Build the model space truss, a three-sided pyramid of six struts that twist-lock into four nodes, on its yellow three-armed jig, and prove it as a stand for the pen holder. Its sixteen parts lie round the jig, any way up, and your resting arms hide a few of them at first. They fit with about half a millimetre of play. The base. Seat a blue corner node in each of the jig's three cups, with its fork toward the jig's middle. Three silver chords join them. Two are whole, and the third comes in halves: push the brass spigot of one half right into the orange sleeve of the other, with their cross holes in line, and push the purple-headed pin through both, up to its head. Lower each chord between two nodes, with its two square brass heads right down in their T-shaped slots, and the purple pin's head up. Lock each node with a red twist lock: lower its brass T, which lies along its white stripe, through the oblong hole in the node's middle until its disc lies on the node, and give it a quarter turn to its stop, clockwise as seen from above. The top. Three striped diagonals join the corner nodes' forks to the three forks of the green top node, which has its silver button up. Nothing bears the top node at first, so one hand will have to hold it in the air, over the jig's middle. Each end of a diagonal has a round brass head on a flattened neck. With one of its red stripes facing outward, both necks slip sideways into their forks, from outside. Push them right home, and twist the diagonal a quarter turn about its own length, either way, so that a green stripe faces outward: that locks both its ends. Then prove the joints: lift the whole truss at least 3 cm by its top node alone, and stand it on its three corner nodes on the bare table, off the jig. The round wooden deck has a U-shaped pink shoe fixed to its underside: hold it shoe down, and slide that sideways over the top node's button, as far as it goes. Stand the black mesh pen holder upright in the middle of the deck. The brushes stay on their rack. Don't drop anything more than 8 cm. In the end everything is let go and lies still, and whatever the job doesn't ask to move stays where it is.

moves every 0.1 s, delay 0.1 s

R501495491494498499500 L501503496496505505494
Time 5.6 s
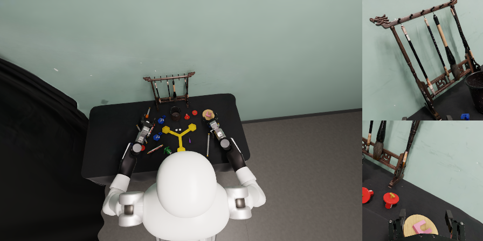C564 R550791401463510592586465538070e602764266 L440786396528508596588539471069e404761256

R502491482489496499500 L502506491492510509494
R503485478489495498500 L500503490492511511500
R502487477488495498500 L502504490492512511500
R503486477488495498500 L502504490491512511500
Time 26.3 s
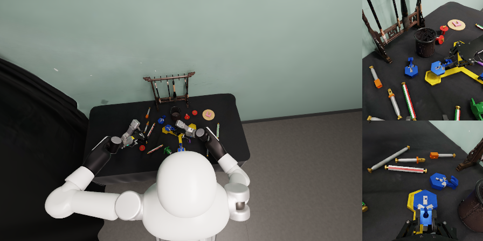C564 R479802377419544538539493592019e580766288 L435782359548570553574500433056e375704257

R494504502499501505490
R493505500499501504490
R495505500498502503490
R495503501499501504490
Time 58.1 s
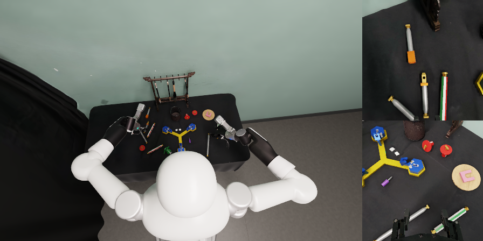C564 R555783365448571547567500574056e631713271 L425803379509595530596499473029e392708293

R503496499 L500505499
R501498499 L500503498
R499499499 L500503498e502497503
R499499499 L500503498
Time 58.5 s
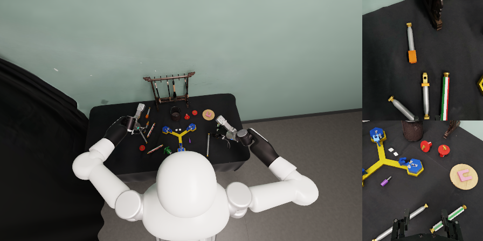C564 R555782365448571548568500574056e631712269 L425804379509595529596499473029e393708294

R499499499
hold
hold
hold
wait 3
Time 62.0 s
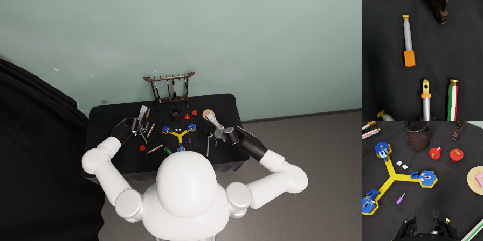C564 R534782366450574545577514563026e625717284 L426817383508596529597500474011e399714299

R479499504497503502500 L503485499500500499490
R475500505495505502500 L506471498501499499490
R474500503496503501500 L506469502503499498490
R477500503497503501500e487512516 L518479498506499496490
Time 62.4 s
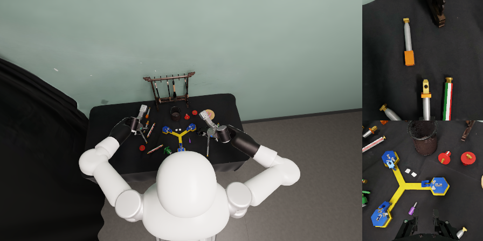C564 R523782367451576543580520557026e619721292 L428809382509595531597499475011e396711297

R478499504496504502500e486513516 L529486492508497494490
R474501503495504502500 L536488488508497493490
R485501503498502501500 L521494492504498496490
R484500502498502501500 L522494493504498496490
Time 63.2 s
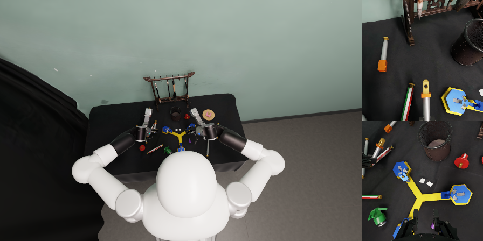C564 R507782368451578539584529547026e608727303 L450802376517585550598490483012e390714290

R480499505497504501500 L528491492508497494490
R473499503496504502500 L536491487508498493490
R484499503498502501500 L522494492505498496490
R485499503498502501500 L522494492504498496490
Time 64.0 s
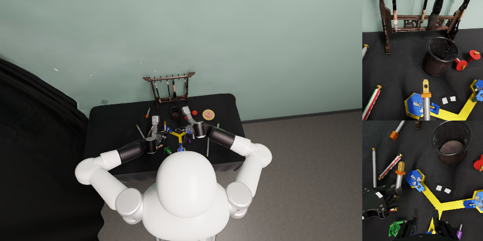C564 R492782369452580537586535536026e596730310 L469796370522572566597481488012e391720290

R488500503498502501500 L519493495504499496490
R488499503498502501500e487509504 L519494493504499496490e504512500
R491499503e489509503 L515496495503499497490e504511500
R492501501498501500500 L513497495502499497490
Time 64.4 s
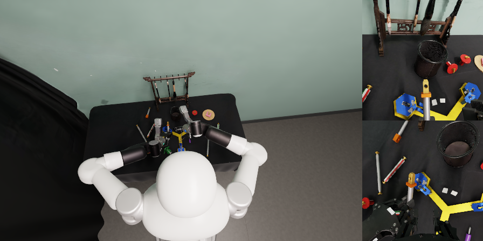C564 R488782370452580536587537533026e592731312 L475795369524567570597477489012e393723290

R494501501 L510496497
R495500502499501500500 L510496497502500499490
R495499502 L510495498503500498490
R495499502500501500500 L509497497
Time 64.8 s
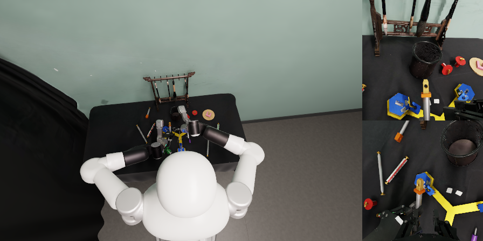C564 R485782369452581535587538531026e589733313 L479793368524564573596476489012e394725291

R495500502500502500500e493507500 L508498497501499499490
R498500502e495507499 L506498498
L504499498
hold
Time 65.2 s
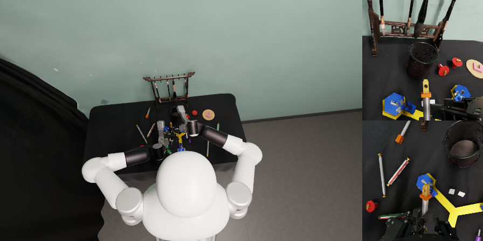C564 R484782370452581535587539530026e587734313 L481793367524563574596475490012e395726292

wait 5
R496506503499499501500
R492512505
R492513504499499501500
R494510502
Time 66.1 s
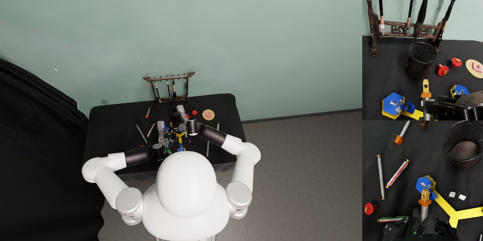C564 R482785372451580534586540531026e586735313 L481793367524563574596475490012e395726292

R496508502
R496507502
R496507501
R496506502
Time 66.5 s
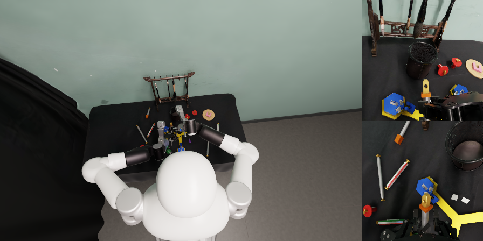C564 R481788373451580534586540531026e584736314 L481793367524563574596475490012e395726292

R495507501
R496506501
R498504500
hold
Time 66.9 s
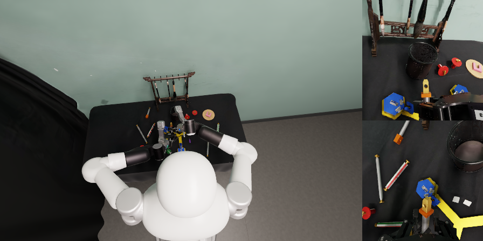C564 R479790373451580534586540531026e582737314 L481793367524563574596475490012e395726292

hold
hold
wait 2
R500500500500500500474
R500500500500500500474
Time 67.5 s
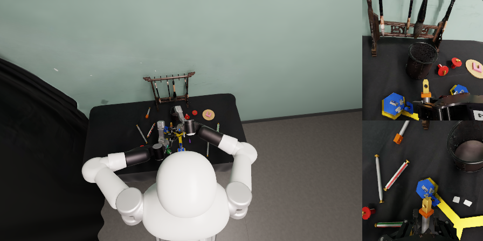C564 R479790373451580534586540531014e582737314 L481793367524563574596475490012e395726292

R500500500500500500486
R500500500500500500489
R500500500500500500489
R500500500500500500489
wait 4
L500500500500500500517
L500500500500500500517
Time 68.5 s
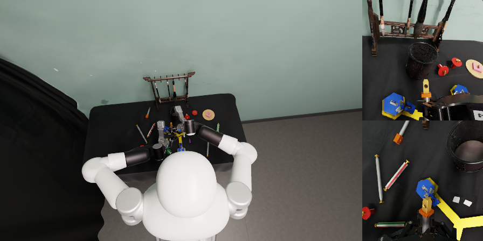C564 R479790373451580534586540531012e582737314 L481793367524563574596475490013e395726292

L500500500500500500514
hold
hold
hold
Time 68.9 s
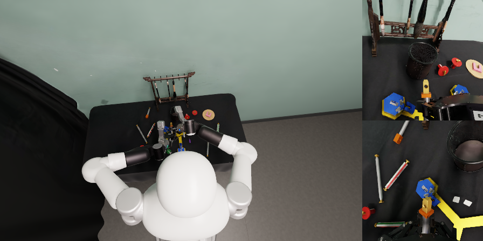C564 R479790373451580534586540531012e582737314 L481793367524563574596475490027e394725291

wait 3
L496490490
L492481479
L489480479501501500500
L480485496503505500500
L471489510505508502500
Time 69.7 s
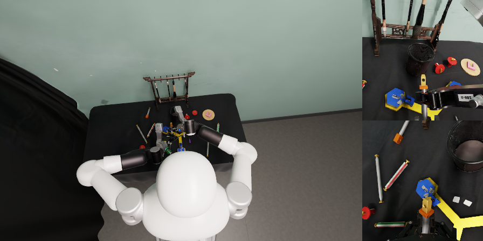C564 R479790373451580534586540531012e582737314 L478785361529561574595474484027e389721285

L462490516505507503500
L474495511503504502500
L474497514503503502500
L473498517503506502500
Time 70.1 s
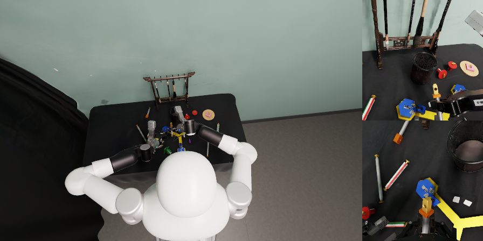C564 R479790373451580534586540531012e582737314 L469782365536557574593477473027e383716277

L463497523504506503500
L474499516503503503500
L475505518502500503500
L477509522501501503500
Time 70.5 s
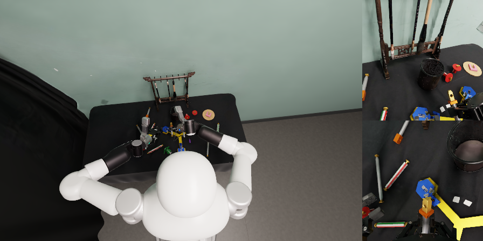C564 R479790373451580534586540531012e582737314 L457782374538555574592482465027e381714274

L472511528501500504500
L482507519e502506503
L484511518500498503500e504508506
L483517523499497503500
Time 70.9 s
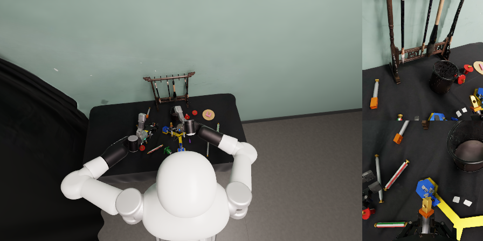C564 R479790373451580534586540531012e582737314 L450785381536556575593486466027e382715276

L481519527499496504500
L486513518499497503500
L487514517499497503500
L483517523499496503500
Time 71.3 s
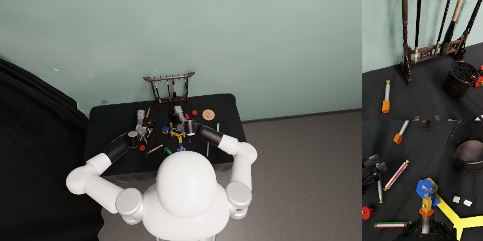C564 R479790373451580534586540531012e582737314 L443791392529558576595490471027e385718282

L483520526498496503500
L488515517498497503500
L488515517499497503500
L483518523499496503500
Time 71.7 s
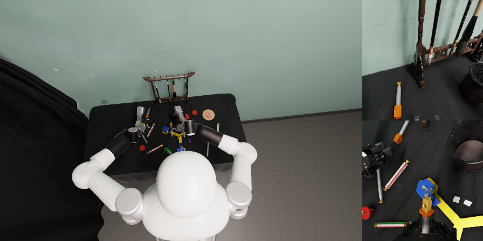C564 R479790373451580534586540531012e582737314 L437797401524560576597493475027e390720288

L482520525498496504500
L487515517498497503500
L490512514499498502500e511510508
L489513513499497502500
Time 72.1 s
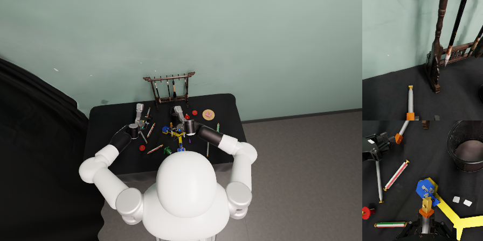C564 R479790373451580534586540531012e582737314 L432802408518562576598497479027e395723293

L490511513499497502500
L492509510
L493507508500498501500
L493506506
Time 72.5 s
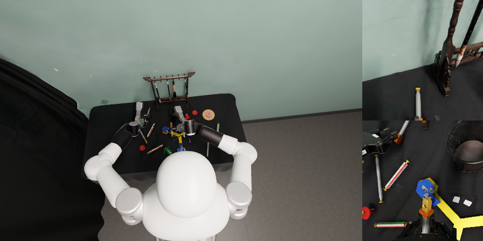C564 R479790373451580534586540531012e582737314 L429805412516562577598498481027e398726295

L495506505499499501500
L494505506
L495505505499499501500
L494505505
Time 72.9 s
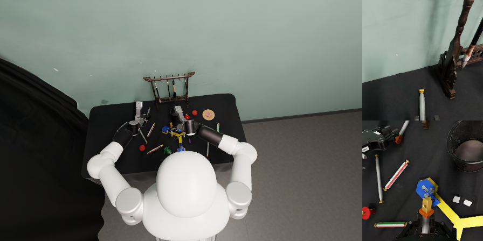C564 R479790373451580534586540531012e582737314 L428806414515563576598499482027e400727297

L496504503500499501500
L497503500
L498503499
L498502499
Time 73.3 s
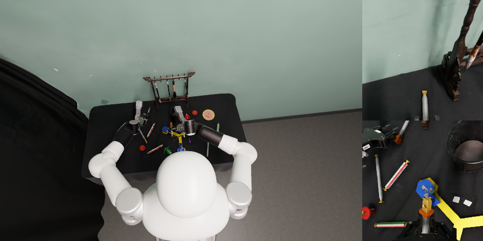C564 R479790373451580534586540531012e582737314 L428807415514563576599499483027e401727297

L498502499
L498502499
L498502499
L498501500
hold
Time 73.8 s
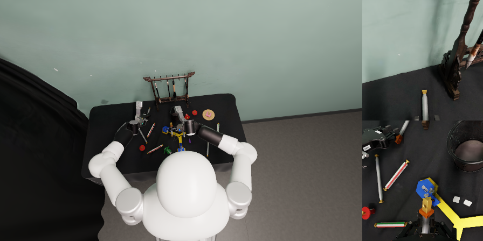C564 R479790373451580534586540531012e582737314 L427807415513563576599499483027e402727298

hold
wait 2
L502507508
L503512514
L505513513
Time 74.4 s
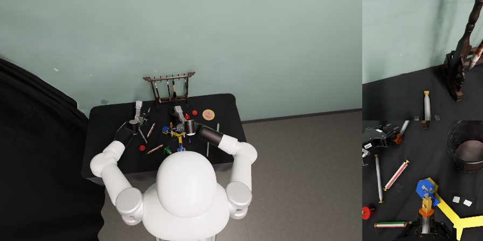C564 R479790373451580534586540531012e582737314 L427810418514563576599499483027e405729299

L504511511
L503509509
L503506506500501501500
L502505505
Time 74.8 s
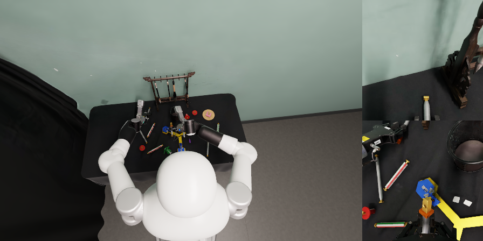C564 R479790373451580534586540531012e582737314 L428813422514563576598500482027e413732303

L502505505
L502505505
L502505505
L502505506
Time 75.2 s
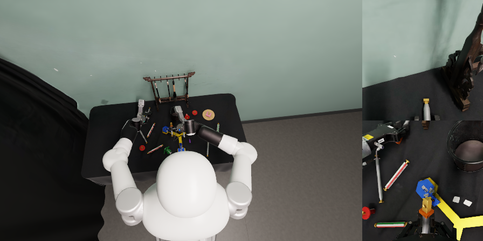C564 R479790373451580534586540531012e582737314 L428815424514563576598500482027e417733305

L502504503
L502502501
hold
hold
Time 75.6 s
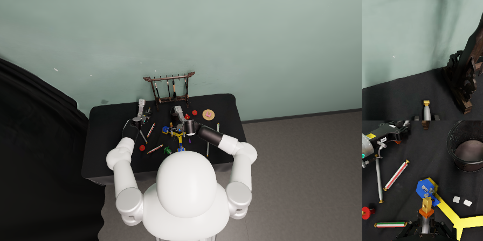C564 R479790373451580534586540531012e583737314 L429816425513563576598500482027e419734306

hold
hold
R500496494500500506490 L500500500500500499473
R501491488500499512490 L500500500500500500473
R505491485500500513490 L500500500500500500484
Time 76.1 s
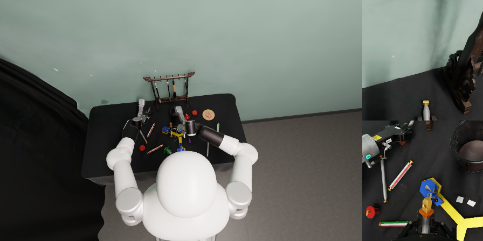C564 R479787370442574533581550531012e587738311 L429816425513563576598500482012e419734306

R505491485499500512490 L501499500500500500489
R504493485499499511490 L501484499500500499489
R504493488500500510490 L501470499499500499489
R503495489499500508490 L497464502
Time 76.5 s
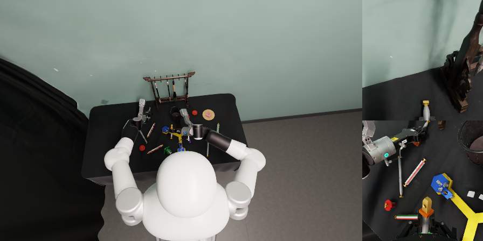C564 R480783365431564532572562531012e596741305 L429810424514564575598500482011e413730304

R503495490499500508490 L501463499501501496490
R502494490500500508490 L503463494500501494490
R503495490500500508490 L501461493499500495490
R502497493500500505490 L502472496500501496490
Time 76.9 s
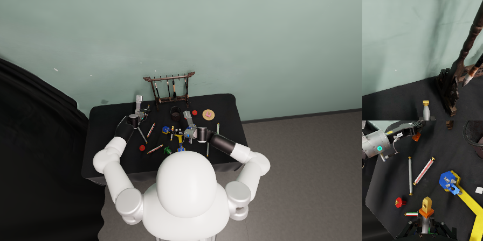C564 R481781362424556532564570531012e600742301 L431796422519564574598493481011e404723301

R503497493499500505490 L504474493500502494490
R501493491499499508490 L506471487498502491490
R503495490500500508490 L506464486498502489490
R502498493500500505490 L503475492499501493490e487497489
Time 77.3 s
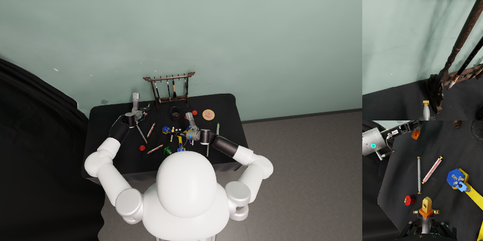C564 R481778359419549531557576531012e603743298 L434787417529563572596481478012e398720297

R501497491499500506490 L505478490498501492490e488499488
R501492490500500508490 L511476482497503487490
R503495489500500508490 L507474483498503488490
R503494489499500509490 L506474482497502488490
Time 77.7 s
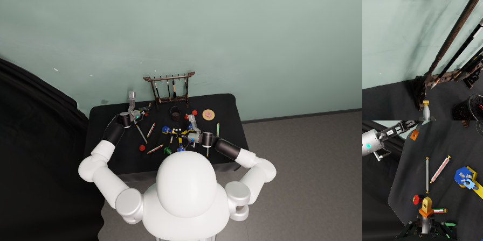C564 R482775355413539531547583530012e607744293 L438777410542560568590464476012e392718291

R503493488499500509490 L510471480497503487490
R502495490499500508490 L507475484498502489490
R502495489500499508490 L507476484498502489490
R503493488500499509490 L510474480497503487490
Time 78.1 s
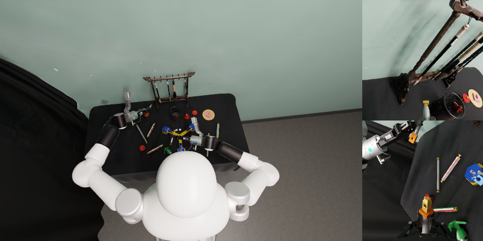C564 R483772351408527530536588530012e610745289 L443767402555554564581448474012e387716285

R503495490499500508490 L508477483497503489490
R502495489499500508490e504506487 L508478483497503488490
R502493487499500510490 L510474480497503486490
R502495489499500508490 L506478483498502489490
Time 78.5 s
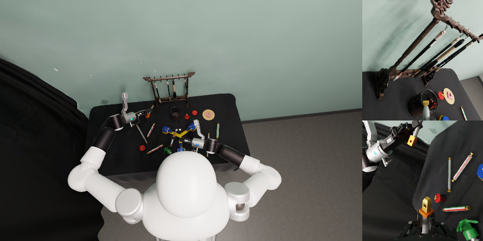C564 R484769347406515529524593529012e612746284 L447757395567545559569433473012e384715280

R502496489500500507490 L507478482498502489490
R502492488500500510490 L511475479496503487490
R502496489499499508490 L509479482497503489490
R502496490499499508490 L511480482497502488490
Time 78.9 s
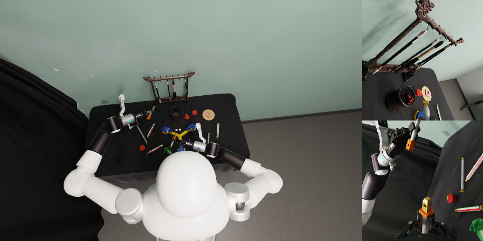C564 R484766342404503528511595529012e613748281 L452748387576535554555420474012e382714276

R502494489499500510490 L515480478496503486490
R503498491499500507490 L512484482497503490490
R503499490499500507490 L515489482496502490490e497507491
R503496489500500509490 L522488478494502487490e497509490
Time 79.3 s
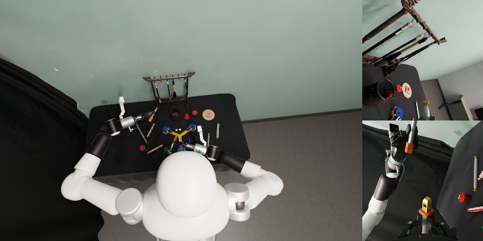C564 R485763338405490528498596528012e613749278 L459742379583523550538410477012e380715272

R501499490499500508490 L520493480495502489490
R501499490499500507490 L521498483495502491490
R501498489499500508490 L527500481494502490490
R501499489499499509490 L531503479494502489490
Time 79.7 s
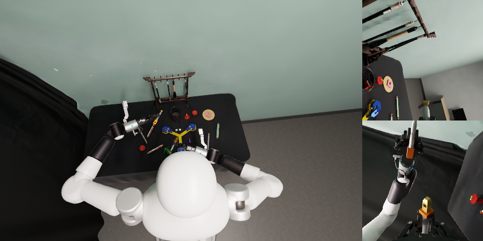C564 R486761335406480528488595528012e612751276 L467740373587514547525405482012e380717271

R501499489499499508490 L532506480493502490490
R501500490499500508490 L532508480493502491490
R501500490499500508490 L532508481493501491490e505520499
R500502493499500505490 L522506486495501493490e504520497
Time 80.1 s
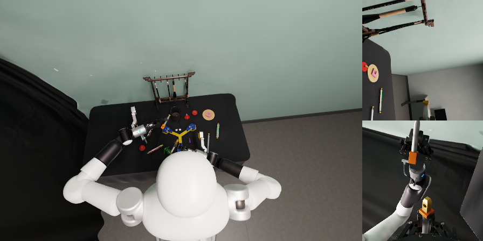C564 R487760331409469528476593527012e611754274 L480743366589506545512401491012e381722270

R501501493499500505490 L522505486495501493490
R501500491500499507490 L527506485494501491490
R501502489499499508490 L533507480493502489490
R500502493499500505490 L521506487495501493490
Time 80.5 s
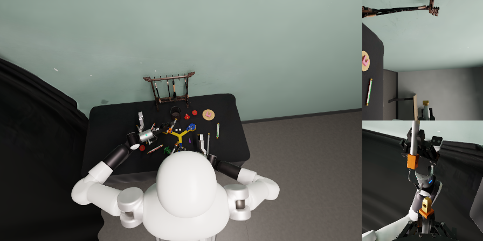C564 R488760328413460528466591526012e609757272 L492746360590498543499400499012e385733269

R500502493499500505490 L520508488496501494490
R501501491500500507490 L524513487495501492490
R501503490499499508490 L529516483494502491490e516529496
R500502493499499505490 L520512488495501495490e514526493
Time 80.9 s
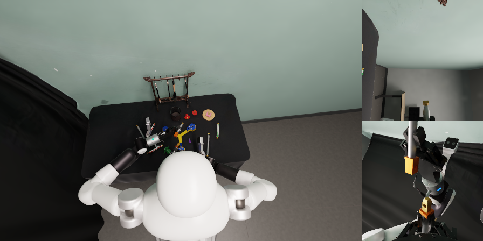C564 R489759325417452528458587526012e607759271 L500750355590492542489401505012e389741268

R501502498499500503490 L510513494497500496490
R503501500500500503490e496505496 L507515496499500497490
R503501501 L506518497
R503501502500500502490 L505514497498500499490
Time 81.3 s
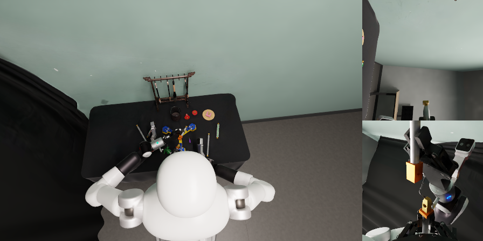C564 R489760325419449528455586525012e605761270 L504756353590490542485401507012e393748266

R503500502 L504511498e510516492
R501501501499500501490 L504509498499500499490e511517491
R501500501499500502490 L502506499
R501500501 L502506499499500498490
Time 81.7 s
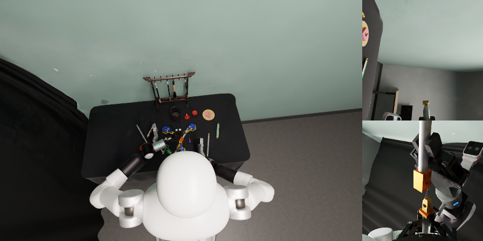C564 R490760325420447528453585524012e605761270 L506760352590489542484402509012e397753264

R502500501 L502506499
R502500501500500501490 L503507499e509511494
L502505499e509511493
hold
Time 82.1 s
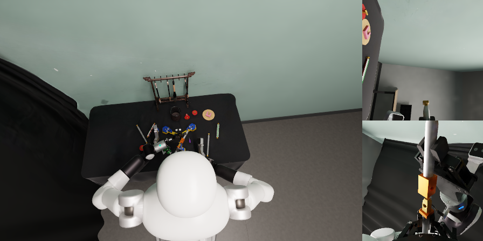C564 R491760326420446528452584524012e604762270 L507762352590488542483402510012e398755263

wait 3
R501500500
R502499500
R503500504
R504500506
